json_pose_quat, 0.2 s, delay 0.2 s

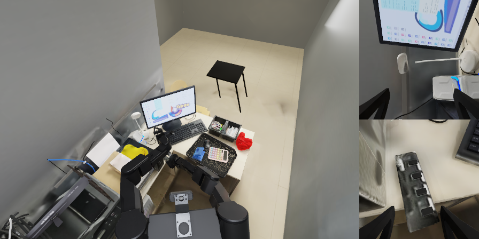R 580 82 18, 55 58 -60, 73 -68 1, 57. L 688 150 272, 87 45 -18, -12 -16 -98, 81. Camera -113 0 1316, 66 -3 -75, -8 -100 -3
{"right": {"position": [0.580, 0.082, 0.018], "rotation": [0.173, -0.821, -0.359, -0.409], "gripper": 0.057}, "left": {"position": [0.688, 0.150, 0.272], "rotation": [0.532, -0.674, 0.370, -0.355], "gripper": 0.081}}

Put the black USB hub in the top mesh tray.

{"right": {"position": [0.592, 0.093, 0.015], "rotation": [0.171, -0.824, -0.345, -0.415], "gripper": 0.058}, "left": {"position": [0.688, 0.150, 0.271], "gripper": 0.083}}
